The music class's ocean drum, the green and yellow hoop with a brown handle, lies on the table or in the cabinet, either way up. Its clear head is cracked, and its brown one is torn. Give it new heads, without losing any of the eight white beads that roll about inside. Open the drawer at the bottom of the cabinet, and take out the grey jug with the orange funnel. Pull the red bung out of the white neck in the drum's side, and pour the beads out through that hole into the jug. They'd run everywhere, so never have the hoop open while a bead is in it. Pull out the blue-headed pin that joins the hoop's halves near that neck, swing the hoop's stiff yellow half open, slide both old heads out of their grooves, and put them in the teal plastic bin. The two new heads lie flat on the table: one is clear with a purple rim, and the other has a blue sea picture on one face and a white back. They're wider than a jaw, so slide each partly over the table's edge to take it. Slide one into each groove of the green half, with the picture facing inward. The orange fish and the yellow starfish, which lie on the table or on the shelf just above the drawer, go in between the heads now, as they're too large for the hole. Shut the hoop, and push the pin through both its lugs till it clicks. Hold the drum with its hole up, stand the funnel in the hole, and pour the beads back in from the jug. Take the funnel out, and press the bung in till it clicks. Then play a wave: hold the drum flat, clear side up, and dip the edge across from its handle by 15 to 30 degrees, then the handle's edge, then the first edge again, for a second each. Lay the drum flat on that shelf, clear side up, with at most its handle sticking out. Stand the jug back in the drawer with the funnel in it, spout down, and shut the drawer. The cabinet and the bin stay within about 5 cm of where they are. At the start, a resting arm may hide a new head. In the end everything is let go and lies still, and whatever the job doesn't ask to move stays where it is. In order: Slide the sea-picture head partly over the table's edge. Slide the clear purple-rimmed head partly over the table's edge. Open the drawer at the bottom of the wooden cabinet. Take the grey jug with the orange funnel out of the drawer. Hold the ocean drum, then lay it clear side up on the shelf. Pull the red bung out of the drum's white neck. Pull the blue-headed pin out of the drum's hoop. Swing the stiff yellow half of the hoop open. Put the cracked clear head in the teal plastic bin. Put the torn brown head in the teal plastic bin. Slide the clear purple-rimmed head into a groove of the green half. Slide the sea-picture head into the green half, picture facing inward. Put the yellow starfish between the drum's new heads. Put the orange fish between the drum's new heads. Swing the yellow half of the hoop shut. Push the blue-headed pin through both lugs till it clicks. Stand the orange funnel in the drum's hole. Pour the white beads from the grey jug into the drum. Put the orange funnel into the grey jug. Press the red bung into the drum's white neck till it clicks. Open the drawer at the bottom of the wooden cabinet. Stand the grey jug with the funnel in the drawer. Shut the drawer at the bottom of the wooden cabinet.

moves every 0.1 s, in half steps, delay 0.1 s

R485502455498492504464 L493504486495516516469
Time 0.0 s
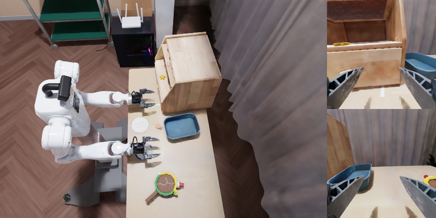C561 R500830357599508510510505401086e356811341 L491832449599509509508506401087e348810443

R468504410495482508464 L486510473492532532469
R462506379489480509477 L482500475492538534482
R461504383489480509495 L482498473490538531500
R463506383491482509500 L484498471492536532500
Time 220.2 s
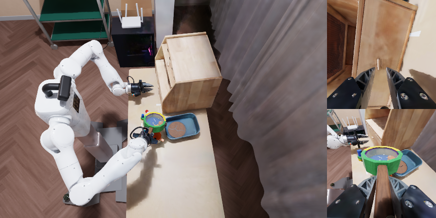C561 R485800371521572566595500470024e407770285 L486837478598516510486597479025e387766507

hold
hold
hold
hold
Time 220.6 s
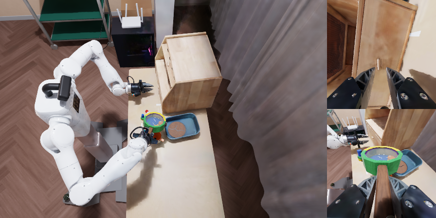C561 R485800371521572566595500470024e406771285 L486837478598516510486597479025e387766507

R500500500520500493490
R500498502539500486490
R498502496547502487490
R500502496549502487490
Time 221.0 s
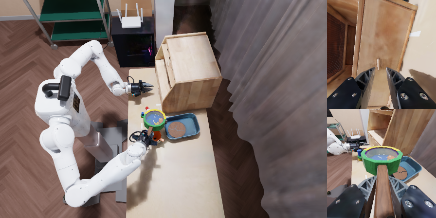C561 R485799372526552582595499470024e399774284 L486837478598516510486597479025e387766507

R500504494549502485490
R500502496553502485490
R498502496553502487490
R500502496549502487490
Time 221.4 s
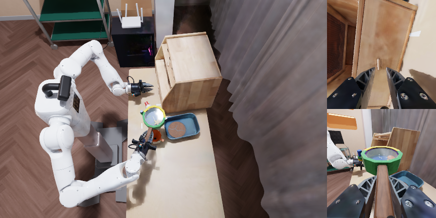C561 R485798372530515594595500470024e390781285 L486837478598516510486597479025e387766507

R502500496529502492490
R502500498508500499490
R500494498
R500494500
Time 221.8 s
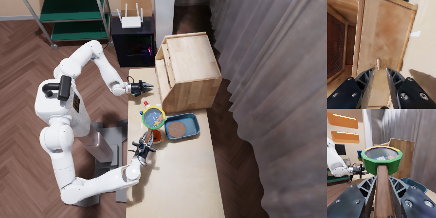C561 R485799371531503595595501469024e388786288 L486837478598516510486597479025e387766507

R500494500
R500494500
R500494502
R500496500
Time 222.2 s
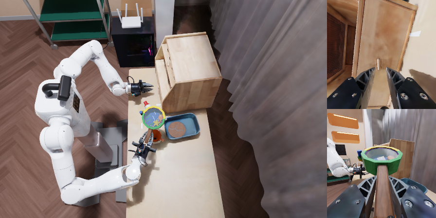C561 R485799371530503595595501470024e388786288 L486837478598516510486597479025e387766507

hold
hold
R500502500480500507490
R500504500459500513490
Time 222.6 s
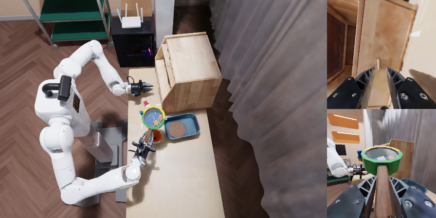C561 R486799371531509595595501469024e390784287 L486837478598516510486597479025e387766507

R498498502449500515490
R496500504447498515490
R498500502447498513490
R500498500449498513490
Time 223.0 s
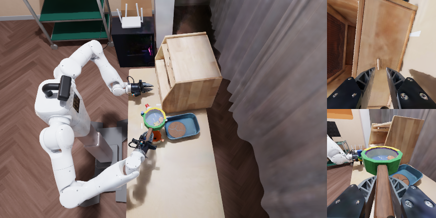C561 R485801371527547584595501469024e396775283 L486837478598516510486597479025e387766507

R500496500451498513490
R502496500453500513490
R502496504474500506490 L516500503
R502494504494498500490 L530500506
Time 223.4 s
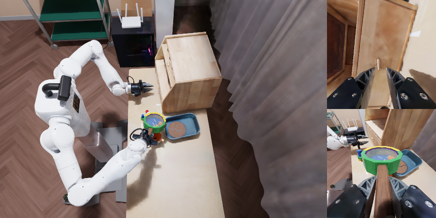C561 R485800371522571567595500469024e406771284 L487837478598517510486597479025e388766507

R500504498 L538498506
R502504496 L534498506
R502504496 L532498506
R502504496e500486494 L530498508
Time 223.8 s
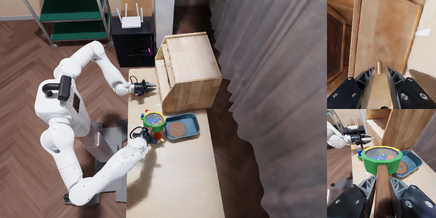C561 R485800371521571567595500470024e407770285 L494837478598517510486597479025e390767506

R502504496e501482492 L524500506
R502502496 L518500505
L510500503
L504498502
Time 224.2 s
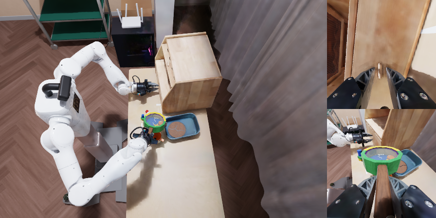C561 R485801371521572566595500470024e407768284 L497837479598516510486597479025e392768505

hold
hold
hold
hold
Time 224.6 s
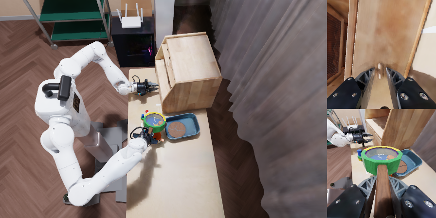C561 R485801371521572566595500470024e407768284 L497837479598516510486597479025e392768505

hold
hold
R487496543512496499490 L502500500500498500475
R474492587524490498490 L500500500500498500475
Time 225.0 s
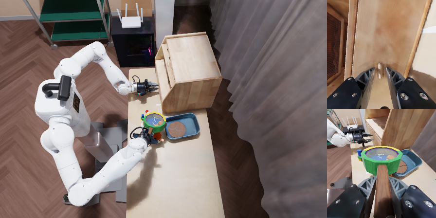C561 R485800373522570568595500469024e407770285 L497837480598516510487597479012e392768505

R461492610530486496490 L500502498500500502488
R463492606530488496490 L498504498500500502491
R465492606528488496490 L488504497500500502491
R465492608528488496490 L478504495500500502491
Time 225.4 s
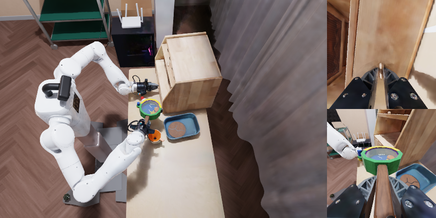C561 R479798395518553583598502478024e408779292 L497836480598516511486597479010e391767505

R475498609524494498490 L456504491
R487502609518500499490 L441504490
R505506609512510499490 L433504488
R517510605506518498490 L433504488
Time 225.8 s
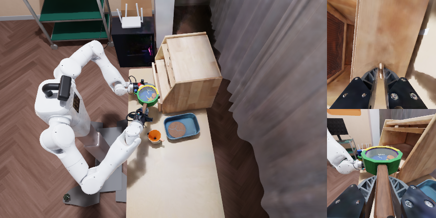C561 R478798417521541589597502477024e411790304 L487836478598516511486597479010e387766507

R528514602502522500490 L431504488
R532512602498524502490 L431504488
R538512599498526502490 L431504488
R538508601498526500490 L431504488
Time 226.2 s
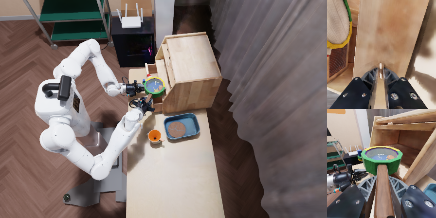C561 R485801434535542584592502461024e415798321 L476836477598516511486597479010e383765509

R540512595498524500490 L431504488
R540510593500522500490e518498599 L431504488
R545514583500520500490e520488589 L431506488
R545512581500518498490 L431506488e468502504
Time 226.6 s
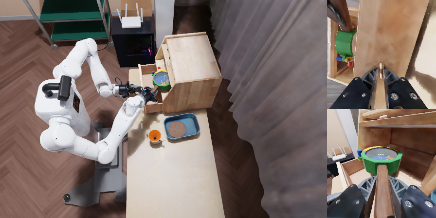C561 R496804454551543574582501443024e418800346 L461836474598516511487597479010e377763510

R549512577500518496490 L437506488e468502502
R549512575500516498490 L443504488
R542518561500512498490 L454504491
R539518549500510498490 L458506491
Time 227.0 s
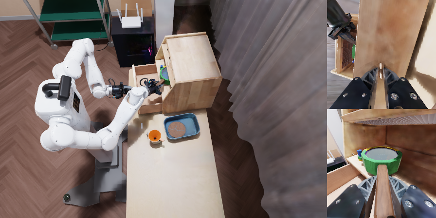C561 R505807467560542569575501434024e420796360 L451836473598516511487597479010e373763511

R526522526498506498490 L474506492
R515518511 L488506495
R506508502 L494506496
R498504502 L494504496
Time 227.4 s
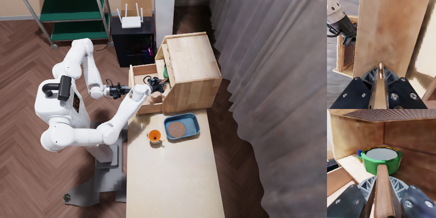C561 R510811471563541566573500431024e422792367 L448836473598516511487597479010e372763511

R496504502 L494504496
R496504502 L494506496
R496504502 L494504496
R496504502 L494504496
R496502502 L494504496
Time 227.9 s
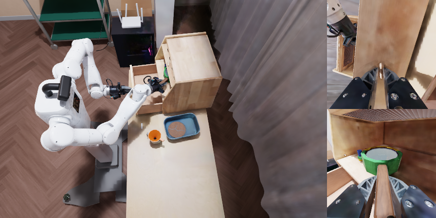C561 R510811471563541566573499431024e422792367 L448836473598516511487597479010e372763511

R496502502 L494504496
R498502502 L494504496
R498502502 L494504496
L494504496
L494504496
L494504496
R496502498500500502523 L490506495498502502527
R494500496500500500523 L486506493498502502527
R479480477502500500518 L475502478504508502520
R469462456 L468492462510514501500
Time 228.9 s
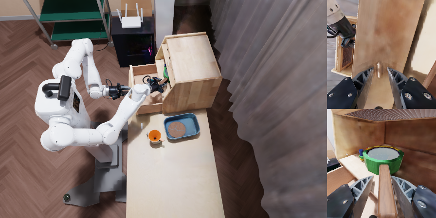C561 R507810470562542566573500432045e420795364 L445837470598517508485597480035e372763511

R458446431504504498500 L482488431518530501500
R451440417506506498500 L502482404526542502500
R451454389510510499500 L513480397528546502500
R456462371514516497500e438548406 L513480395528546502500e500486504
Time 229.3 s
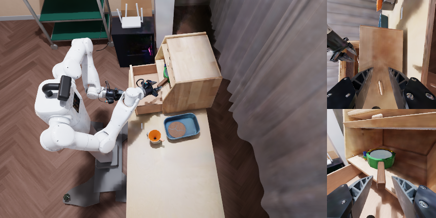C561 R498801457563540566572501430045e414802354 L444835454597519487481598499035e372762511

R459474359514518497500e428540401 L512478401528544502500e500484504
R459472361514516497500 L516474407528544502500
R463478357514518499500 L520474413530544506500
R467482356512520499500 L519478419532542508500
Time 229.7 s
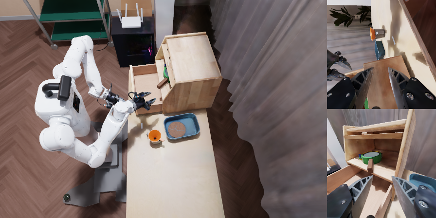C561 R488796426572533562563508423045e397809333 L447831431585531457482593531035e374758512

R477494354506520498500 L521476429532540508500
R488506351502520498500e427480395 L522476439533540510500
R498518350498520498500e431466393 L528472446533540510500
R502524350492522497500 L530470446533538510500
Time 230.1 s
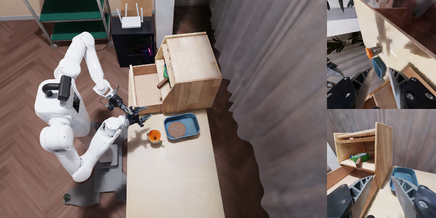C561 R484797397579530553552510415045e381807315 L450829418565552444486580558035e379754512

R503528352492520499500 L530470446535538510500
R503528352494520500500 L530472446535540510500
R506530348492522497500 L532472446533538510500
R504530350492520497500 L535478450535538510500e599514458
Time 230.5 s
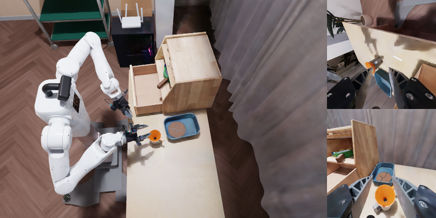C561 R484803369586532540540507409045e366797300 L454825406542573446498561579035e393754508

R504532348492520499500 L541484451538538508500e610512443
R504532348490520499500 L549490453536534508500
R504530348490520499500 L555500455538534508500
R504530348492520499500e452476501 L559510458540534507500
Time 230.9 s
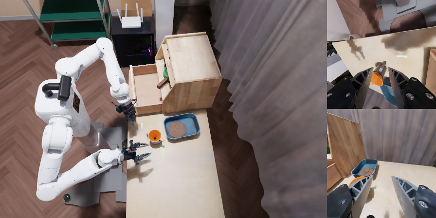C561 R485810339590533528529502404045e354788293 L461825396521589460519537591035e416754493

R504516406494514500500e474492506 L563518460542534507500
R502502462498508500500 L564528464544532507500
R502494494 L568528466544530505500
R502494494 L566530464544530507500
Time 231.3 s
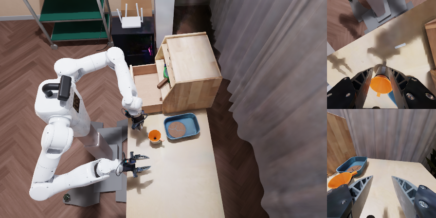C561 R485812328591534522523501403045e349786293 L471829389510598482539512591035e432751473

R504494494 L543518481524516504500
R504494496 L520506499
R502496496 L506502506
R502496498
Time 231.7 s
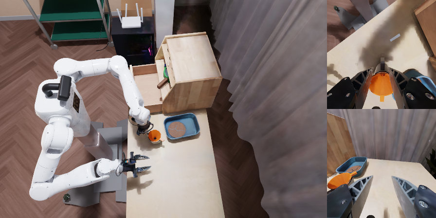C561 R485812328591534522523501403045e349786294 L477832385507600496548500587035e438750457

hold
hold
hold
hold
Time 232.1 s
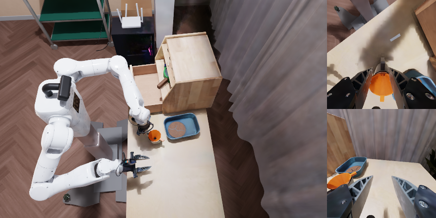C561 R485812328592534522523500403045e349786293 L477832385507600496548500588035e438750457

L502518504
L501534508500502500500
L499546508
L500544504
L500540500e503504488
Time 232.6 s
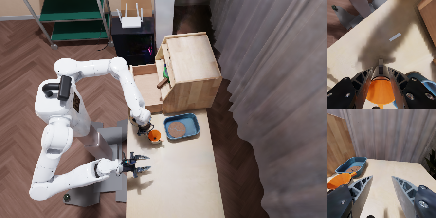C561 R485811328592534521523500403045e349786293 L478840386507600496549500587035e438753457

L500534496e503496484
L506522500
L502516500
L500508498
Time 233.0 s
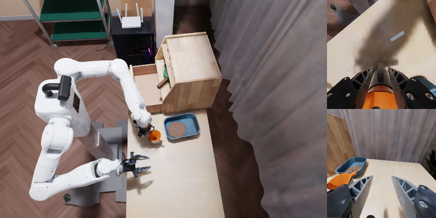C561 R485811328592534522523500403045e349786293 L478845386507600496549500587035e438754455

L498504498
hold
Le502492496
L500500498500500500465
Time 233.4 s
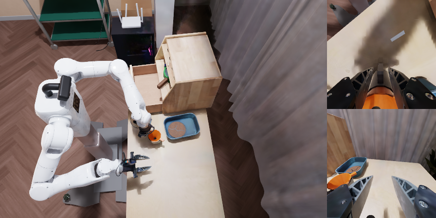C561 R485811328592534522523500403045e349786293 L478846386507600496549500587035e438755455

L500498498500502500465
L500500500500500500479e498508502
L500500500500500500487
L500500500500500500487
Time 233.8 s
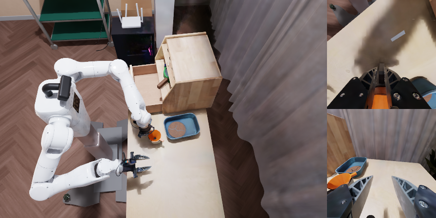C561 R485811328592534522523500403045e349786293 L478845386507600496549500587014e438754455

L500500500500500500487
L500466504500494500490
L499432510498490500490
L506422524494472498490
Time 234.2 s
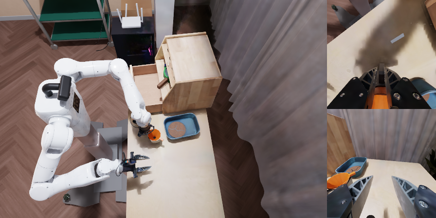C561 R485811328592534522523500403045e349786293 L478839387506600496546501589014e438752458

L501434540494454500490
L499442548494448500490
L499442544492450499490
L499442546494450500490
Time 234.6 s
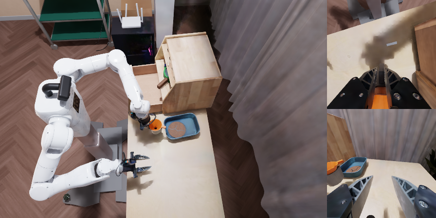C561 R485811328592534522523500403045e349786293 L478827397508600494510505599014e435745468

L499442546494450500490
L499442546492450499490
L499442546492448499490e475458544
L499442546494448502490e475454539
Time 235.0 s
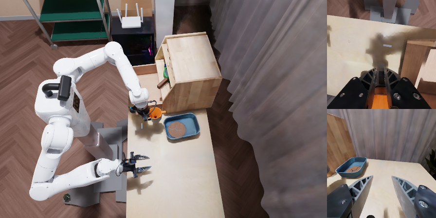C561 R485811328592534522523500403045e349786293 L478816407509599492471510595014e431740478

L499444550496450500490
L497458554496450500490
L497462552494450500490
L496478558498448502490e470476534
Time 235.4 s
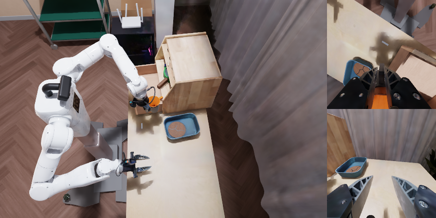C561 R485811328592534522523500403045e349786293 L477807419512599493437513577014e425734486

L498490564500448502490e470476530
L497512572502448502490
L493526576502448502490
L491536576504450504490
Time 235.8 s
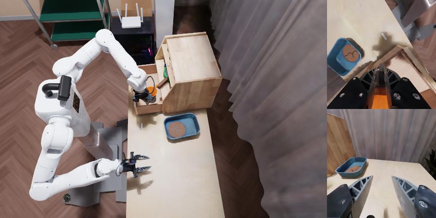C561 R485811328592534522523500403045e349786293 L477809434513599499412512546014e419732492

L491542576504450504490
L489548573505448508490
L487552571505448512490e494506508
L487570553503458512490e504514498
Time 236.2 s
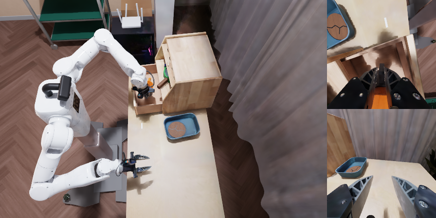C561 R485811328592534522523500403045e349786293 L475818448506600505401505511014e416736496

L489584541505470512490
L489590517501486510490
L498584504
L498560500
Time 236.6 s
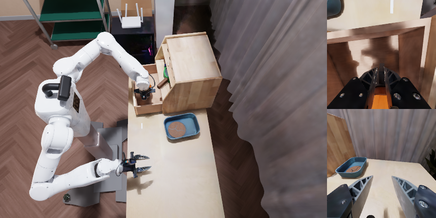C561 R485811328592534522523500403045e349786293 L473836454500600508400500498014e418741495

L498538498
L500516498
L500504496
hold
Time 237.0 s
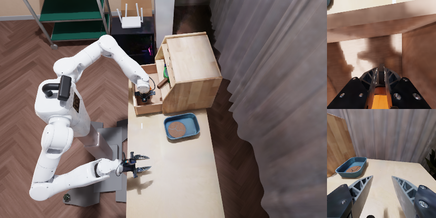C561 R485811328592534522523500403045e349786293 L473840454500600508400500498014e419744494

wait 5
L498502498500500500517
L498502498500500500517
L498500498500500500513
hold
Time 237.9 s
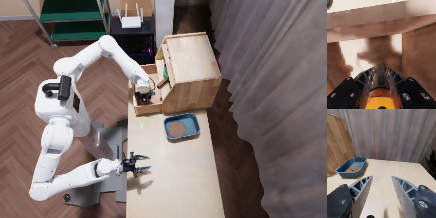C561 R485811328592534522523500403045e349786293 L473841454500600508400500497029e419744494

hold
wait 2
L500462496
L501428492
L488414495494506494500
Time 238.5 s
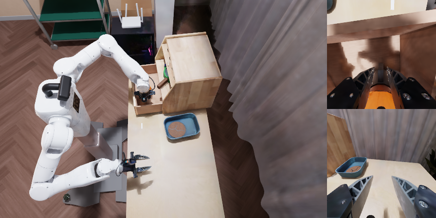C561 R485811328592534522523500403045e349786293 L473833453500600508400500497029e415742497

L472416502487512487500
L443430512477522479500
L425442519470530472500
L414456523468530470500
